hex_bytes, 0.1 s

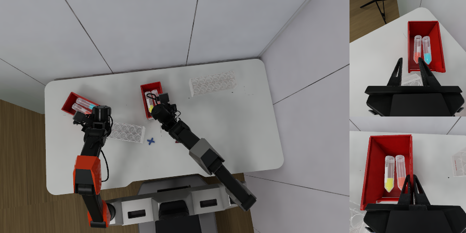R -27 1185 277, -16 67 73, 98 1 21, 6. L -392 1150 182, -72 62 33, 42 1 91, 38. Camera 1245, 2 98 17, 100 -2 0

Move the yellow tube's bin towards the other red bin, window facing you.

8098007FB80383180BFFF800800800800800800A07
